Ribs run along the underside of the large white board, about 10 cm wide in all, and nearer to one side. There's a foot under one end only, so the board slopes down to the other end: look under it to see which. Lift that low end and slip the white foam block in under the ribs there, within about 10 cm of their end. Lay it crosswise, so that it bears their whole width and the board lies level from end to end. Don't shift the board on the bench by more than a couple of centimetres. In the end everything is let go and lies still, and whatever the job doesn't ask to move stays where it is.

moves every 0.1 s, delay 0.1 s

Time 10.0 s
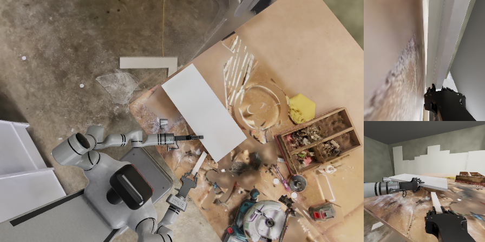C585 R518871219547534581587500450023e446806134 L528864263599511505511401502020e404823258

L499492502500501493490
L499486503499500491490
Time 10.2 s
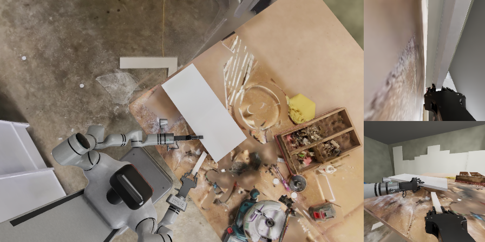C585 R518871219547534581587500450023e446806134 L528863263600508504508400502019e405823259

L499481503499500489490
L499482503498500491490
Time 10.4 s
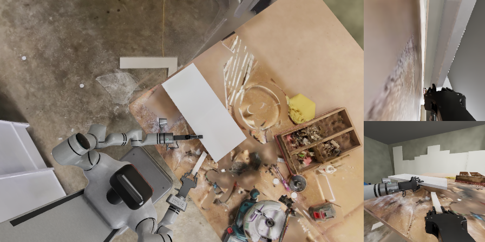C585 R518871219547534581587500450023e446806134 L527861264600502504502400502018e407823260

L500481504498499492490
L500488502499499496490
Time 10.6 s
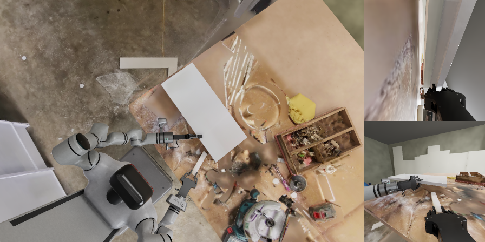C585 R518871219547534581587500450023e446806134 L527858264600497504497400504018e408823261

L501493501
L501494500
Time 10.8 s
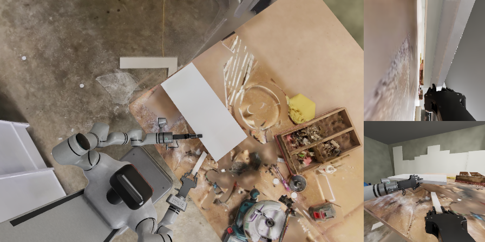C585 R518871219547534581587500450023e446806134 L527857265600496505496400504017e408823262

L500496500
L500495500
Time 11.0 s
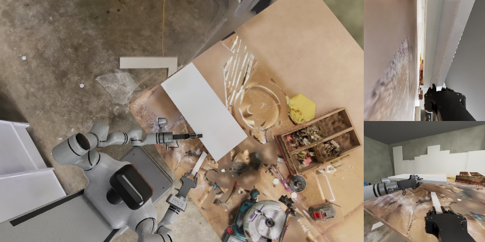C585 R518871219547534581587500450023e446806134 L527857265600496505496400504017e408823262

L500495500
L500496500
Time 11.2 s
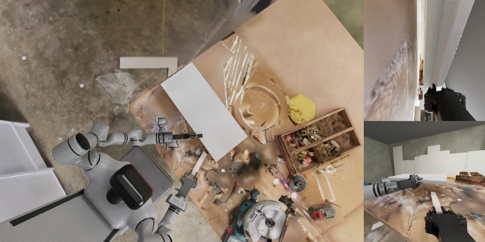C585 R518871219547534581587500450023e446806134 L527857265600496505496400504017e408823262

L500497500
L500497500
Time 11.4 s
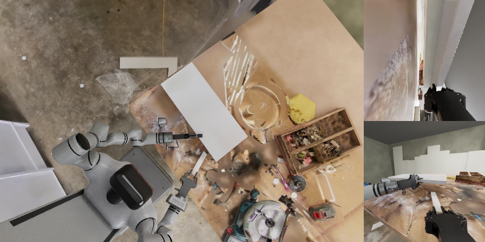C585 R518871219547534581587500450023e446806134 L527857265600496505495400504017e408823262

hold
hold
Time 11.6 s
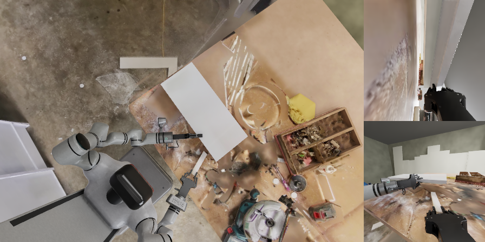C585 R518871219547534581587500450023e446806134 L527856265600495505495400504017e408823262

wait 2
R511500511500503500500
R522501522500505500500
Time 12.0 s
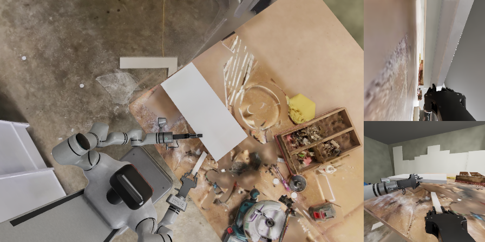C585 R519872219548535581586500449023e446807135 L527856265600495505495400504017e408823262

R530497533501506500500
R534498536501507500500
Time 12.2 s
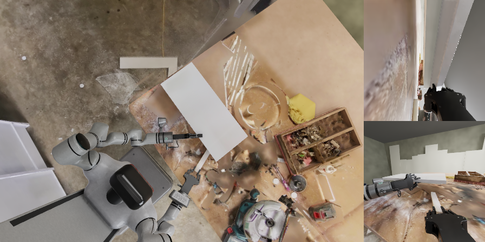C585 R524873224551535579584500446023e448809138 L527856265600495505495400504017e408823262

R535497538501508499500
R534498538501508499500
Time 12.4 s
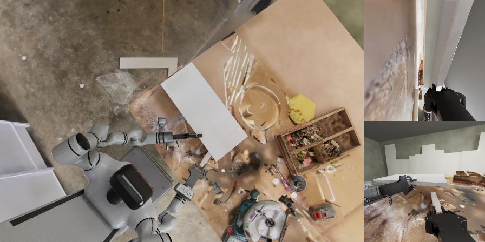C585 R531872231555535576581499441023e451813142 L527856265600495505495400504017e408823262

R531498536503507502500
R518500523503507503500
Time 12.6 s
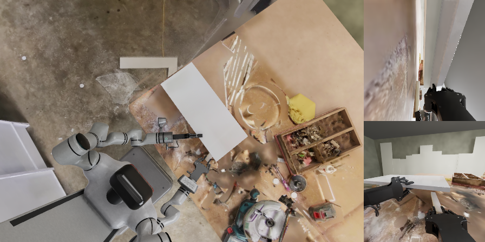C585 R537872238559534573578497438023e456817145 L527856265600495505495400504017e408823262

R517500526502508502500
R523502531502512503500
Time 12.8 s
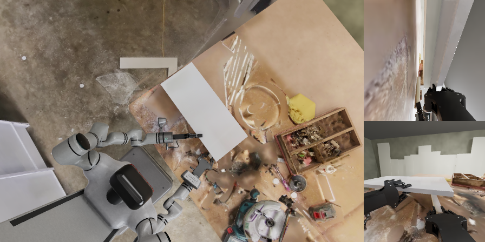C585 R541872242561533572577497436023e461819146 L527856265600495505495400504017e408823262

R532504539501515503500e563516529
R533512538499516504506e568515536
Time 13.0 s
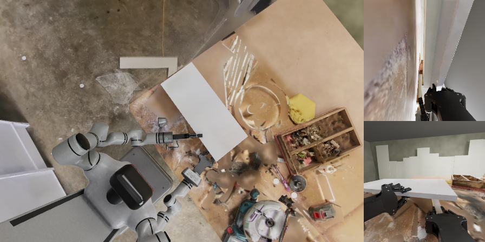C585 R543869246563529572575499434024e465820148 L527856265600494505494400504017e408823262

R533521533495517506500e569511542 L500503500
R527528524492514506500e559507541 L500503500
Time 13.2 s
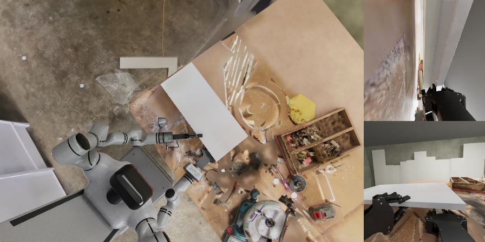C585 R547867252568526569571502429024e473822151 L527855265600494505494400504017e408823262

R519526518492511505500e546502536 L500502500
R510512512497505503500
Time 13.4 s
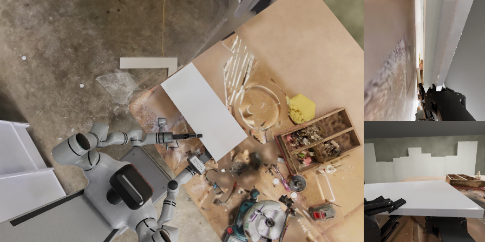C585 R552872256573532561564500423024e483824158 L527856265600495505494400504017e408823262

R505500507500502500500
R502500502
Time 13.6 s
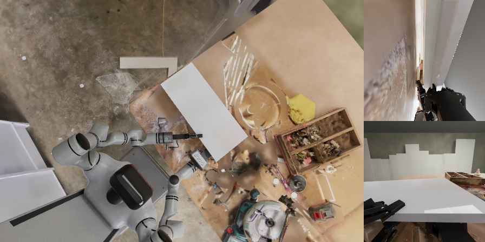C585 R554874258574534558562500422024e487823162 L527856265600495505495400504017e408823262

Re506499501
Re506499500
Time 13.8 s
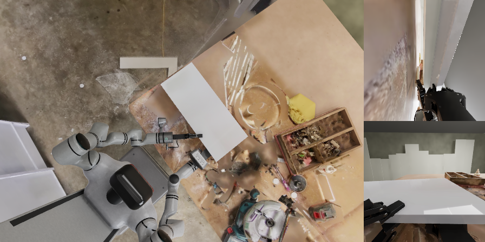C585 R554874258574534558562500421024e488823163 L527856265600495505495400504017e408823262

hold
hold
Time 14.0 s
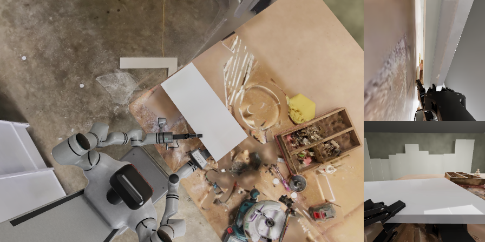C585 R554874258574534558562500421024e489823163 L527856265600495505495400504017e408823262

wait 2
R498499497
R495499496
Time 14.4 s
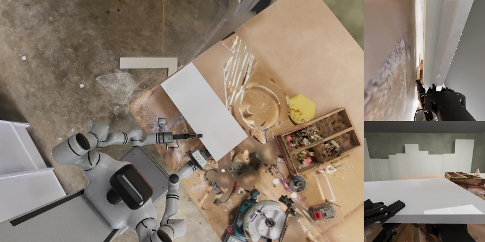C585 R554873258574533558562500421024e489823163 L527856265600495505494400504017e408823262

R496502495
R499503495e506499498
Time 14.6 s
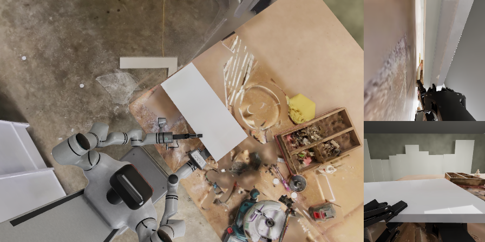C585 R553873258574533558562500421024e489823162 L527856265600495505494400504017e408823262

R500502497e507499498
hold
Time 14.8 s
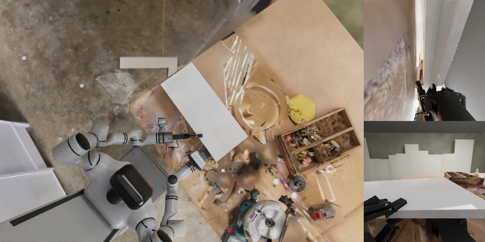C585 R552874257574534558561500421024e489823162 L527856265600495505494400504017e408823262

hold
R500500500500500500518
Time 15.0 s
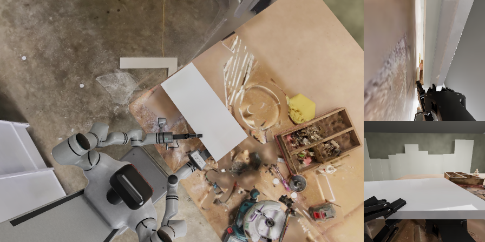C585 R553873257574533558561500421024e490823162 L527856265600495505495400504017e408823262

R500500500500500500518
R500500500500500500513
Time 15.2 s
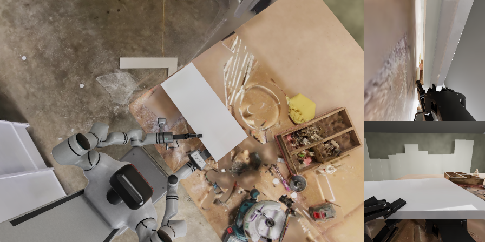C585 R553873257574533558561500421033e490823162 L527856265600495505495400504017e408823262

hold
hold
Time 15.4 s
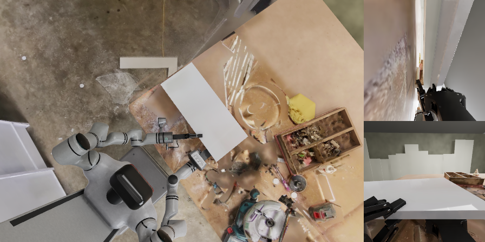C585 R553874257574533558561500421040e490823162 L527856265600495505495400504017e408823262

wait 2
R490499492500497501500 L500502500
R479498484500495501500 L501503499
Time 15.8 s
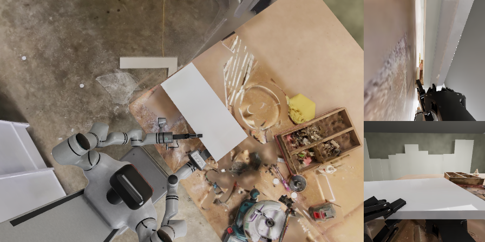C585 R552873257574533559562500422041e490823161 L527856265600495505495400504017e408823262

R471502467499492500500 L502505499502500501490
R466502459499488500500e508487445 L502506499503500502490
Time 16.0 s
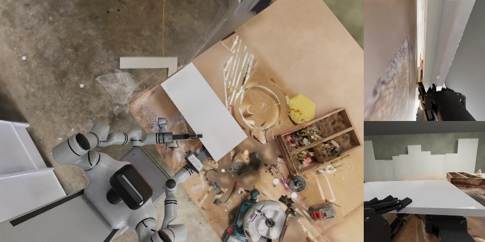C585 R546872255570533563567501425041e490822154 L527857265600496505495400504017e409822262

R469502454498489500500e508482446 L502507498503500503490
R474500454498492499500 L502508498502500504490
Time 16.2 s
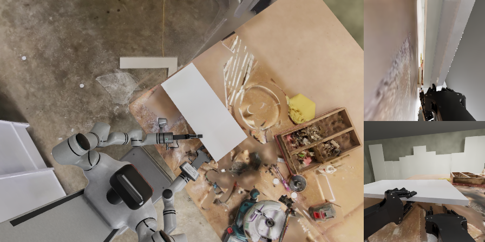C585 R538871247564533570573502432041e491820144 L528859264600497505497400502017e409822262

R481499467498495499500 L501507498500500504490
R489499478498497499500 L500508498500501504490e496499508
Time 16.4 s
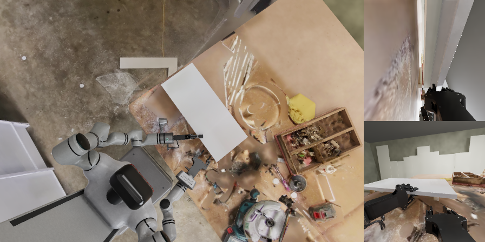C585 R533871240560533573577501436041e492816136 L528859264600499505499400502017e409822262

R495498489 L499507499500501504490e498499508
R498501494e494498495 L499507499501501503490
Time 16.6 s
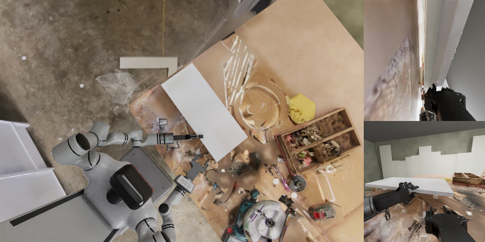C585 R531870237559533574578500437041e492815133 L528859264600500505500400503017e408822263

R500501497 L499508499
R500501497 L499508499
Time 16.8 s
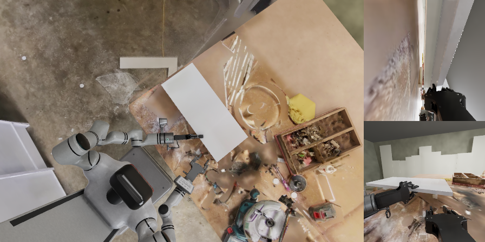C585 R531870236559533574578500438041e491814132 L528859264600500505500400503017e408822264

R500501498 L499507499
R500502498 L499507499
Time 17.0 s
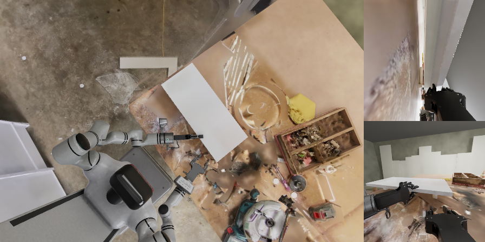C585 R531870236559533574578500438041e491814132 L528859264600500505500400502017e408822264

R500502498 L499506499
L499505499
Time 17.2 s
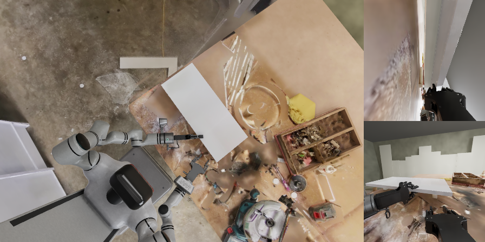C585 R531870236559533573578500437041e491814132 L528860264600501505501400502017e408822264

L500503500
L500502500
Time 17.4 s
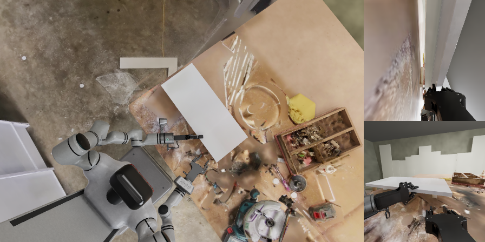C585 R531870236559533573578500437041e491814132 L528860264600502504502400501018e408822264

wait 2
L500501500500500500525
L500501500500500500525
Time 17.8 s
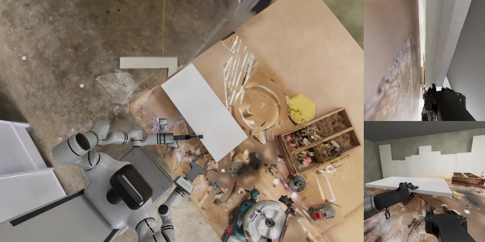C585 R531870236559533573578500437041e490814132 L528861264600503504502400501019e408822264

L500496501500500499520
L501494500500500498505
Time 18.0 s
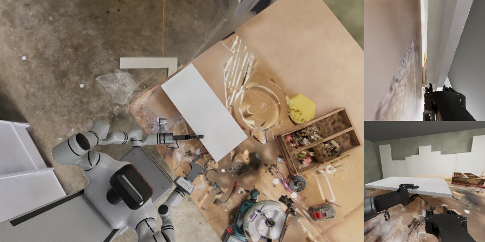C585 R531870236559533573578500437041e490814132 L528862264600503504503400502039e408822264

L500497501
hold
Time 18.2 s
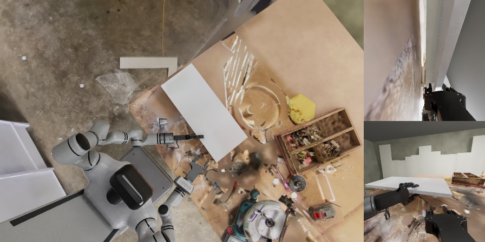C585 R531870236559533573578500437041e490814132 L528861264600503504503400501041e408822264

L501497499
L490497498
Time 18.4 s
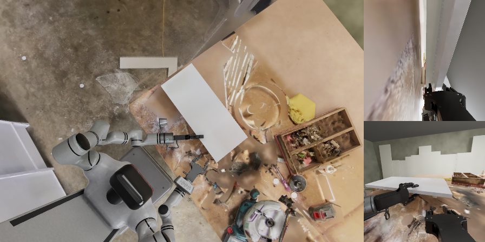C585 R531870236559533573578500437041e490814132 L528861264600502504502400501041e408822264

L479498496
L463500496
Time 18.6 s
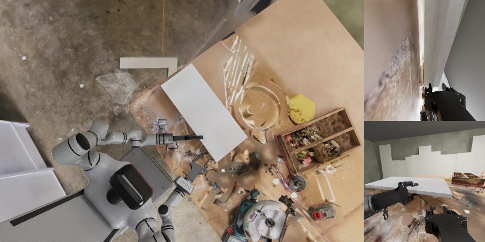C585 R531870236559533573578500437041e490814132 L526859263600501504501400502041e405822264

L455497495
L462495497
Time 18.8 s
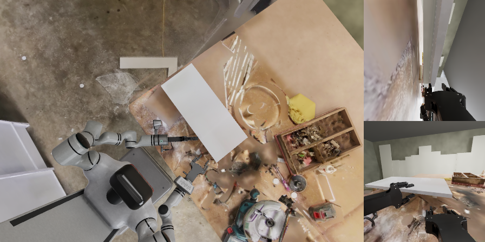C585 R531870236559533573578500437041e490814132 L519858261600501504501400502041e398822263

L473494499
L486496500
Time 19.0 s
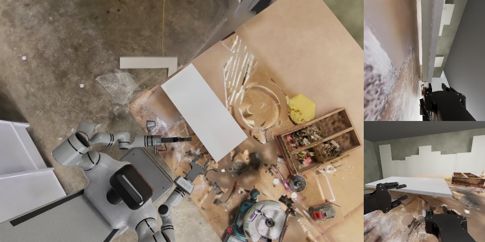C585 R531870236559533573578500437041e490814132 L512856260600501504501400502041e390821263

L494502501
L498503500
